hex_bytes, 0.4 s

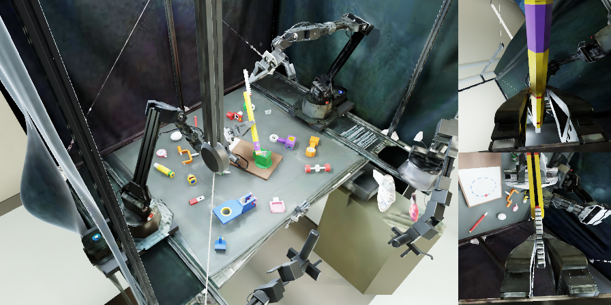R 81 695 1077, -65 60 -47, -14 -70 -70, 7. L 86 812 969, 92 -37 15, 15 67 73, 22. Camera 1017, 0 71 71, 100 0 0

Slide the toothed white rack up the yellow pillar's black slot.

93281694C7D67A9818FFF83D7E481480E82F7DCFFF
